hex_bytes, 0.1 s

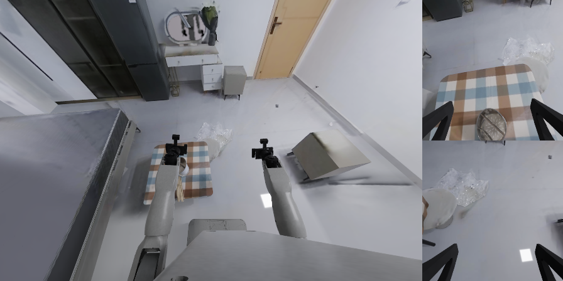R 352 734 434, 8 62 78, 99 -12 0, 89. L -228 704 448, -7 58 81, 99 13 0, 89. Base. Camera 1152, 0 82 57, 100 0 0

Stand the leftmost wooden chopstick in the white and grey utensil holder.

80080080080080080001E8008008008008008000258097FB800
